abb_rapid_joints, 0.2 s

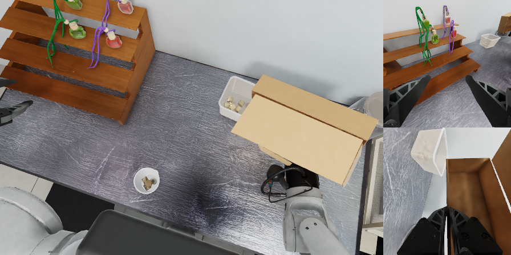R joints -123 -29 72 -124 -60 29 -6, 397 -206 153, 96 21 -20, 14 27 95, 5. L joints 130 -55 -153 -93 -17 14 -80, 260 508 184, 73 -39 -56, -49 -87 -3, 82. Camera 117 -11 821, 29 9 -95, 31 -95 0
T_ROB_R: MoveAbsJ [-122.8,-29.2,71.6,-124.2,-59.7,29.3,-6.3], vmax, fine, tool0;
T_ROB_R: g_MoveTo 5.4;
T_ROB_L: MoveAbsJ [129.8,-55.1,-152.7,-92.6,-16.6,14.2,-80.4], vmax, fine, tool0;
T_ROB_L: g_MoveTo 82.2;

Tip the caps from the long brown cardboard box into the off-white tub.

T_ROB_R: MoveAbsJ [-128.8,-25.5,78.3,-128.5,-50.0,28.1,-3.7], vmax, fine, tool0;
T_ROB_R: g_MoveTo 0.0;
